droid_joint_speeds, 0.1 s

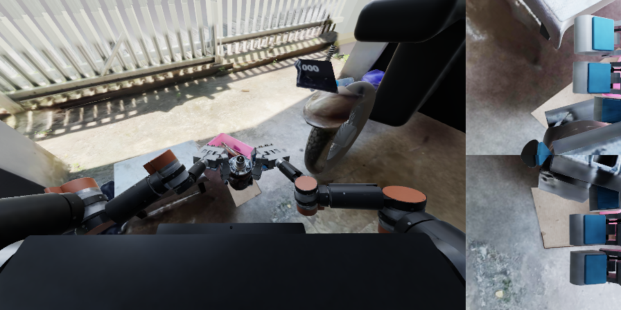R joints 146 -82 -11 78 -17 -55 -76, 530 -126 299, -33 5 -94, -90 27 33, 24, tips -99 -57 141, -105 -120 140, -60 -105 115, -35 -121 112. L joints -122 -98 -37 75 24 -50 126, 529 44 299, -33 -1 -95, 92 25 -32, 25, tips -101 59 139, -106 126 139, -59 107 116, -31 117 105. Torso joints 28. Base. Camera 129 -2 964, 61 -1 -79, -1 -100 0

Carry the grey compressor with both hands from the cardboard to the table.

[0.08, -0.02, 0.07, 0.12, 0.16, -0.10, -0.15, 0.85, 0.000, 0.000, 0.000, 0.000, 0.000, 0.000, 0.000, 0.000, 0.000, 0.000, 0.000, 0.000, -0.09, 0.06, 0.00, 0.17, -0.18, -0.16, 0.11, 0.85, 0.000, 0.000, 0.000, 0.000, 0.000, 0.000, 0.000, 0.000, 0.000, 0.000, 0.000, 0.000, 0.000, 0.000, 0.000, 0.00]
